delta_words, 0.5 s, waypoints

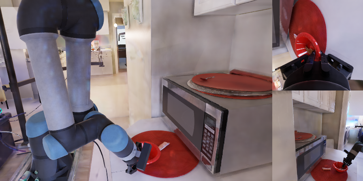R 1 519 608, 27 80 54, -35 60 -72, 12. Camera 552, -1 30 95, 100 2 0

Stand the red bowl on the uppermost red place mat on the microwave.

R up 20 close 1
